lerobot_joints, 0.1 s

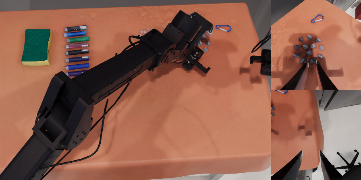R joints -9 96 70 -51 -1 -1, 337 -359 103, 15 -3 -99, -16 -99 0, 39. L joints -46 156 137 -31 -2 0, 458 -174 12, 42 -43 -80, -72 -69 0, 18. Camera -31 -9 850, 42 -2 -91, -4 -100 0
{"right_j1.pos": -8.8, "right_j2.pos": 96.2, "right_j3.pos": 69.6, "right_j4.pos": -51.1, "right_j5.pos": -1.3, "right_j6.pos": -0.6, "right_grip.pos": 48, "left_j1.pos": -45.7, "left_j2.pos": 156.4, "left_j3.pos": 136.7, "left_j4.pos": -31.0, "left_j5.pos": -1.9, "left_j6.pos": 0.2, "left_grip.pos": 22}

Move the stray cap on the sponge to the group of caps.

{"right_j1.pos": -8.8, "right_j2.pos": 96.2, "right_j3.pos": 69.6, "right_j4.pos": -51.1, "right_j5.pos": -1.3, "right_j6.pos": -0.6, "right_grip.pos": 49, "left_j1.pos": -45.7, "left_j2.pos": 151.3, "left_j3.pos": 129.8, "left_j4.pos": -29.8, "left_j5.pos": -1.7, "left_j6.pos": 0.2, "left_grip.pos": 21}
